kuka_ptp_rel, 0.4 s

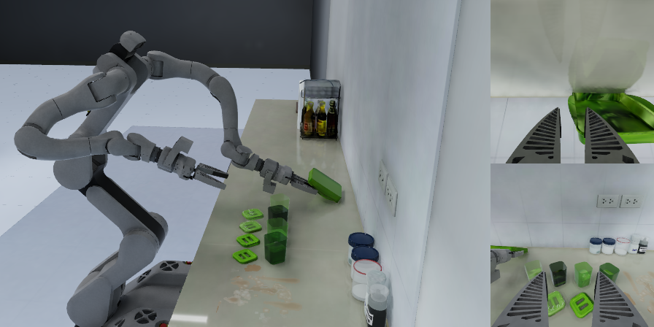R joints -118 -36 15 -161 37 -20 -28, 394 -239 222, 93 5 -37, 6 -100 0, 89. L joints -33 6 157 -80 44 55 -40, 728 101 61, 92 0 -39, 0 100 0, 45. Camera 643 -1827 873, -10 93 -34, 99 11 0

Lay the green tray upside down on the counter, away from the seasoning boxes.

R: GRIP(90.2)
L: PTP_REL {A1 -1.32, A2 1.21, A3 -0.59, A4 -2.37, A5 -0.53, A6 -1.90, A7 0.21}
L: GRIP(50.2)
